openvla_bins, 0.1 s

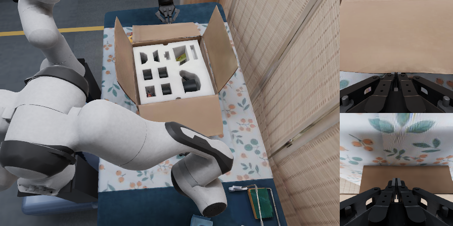R 87 106 917, -10 -48 87, -99 12 -5, 1. L -1 -438 1184, 16 98 14, -99 17 -5, 1. Camera 971, 0 -45 -89

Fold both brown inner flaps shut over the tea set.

128 119 112 122 129 128 0 128 121 111 134 127 129 0
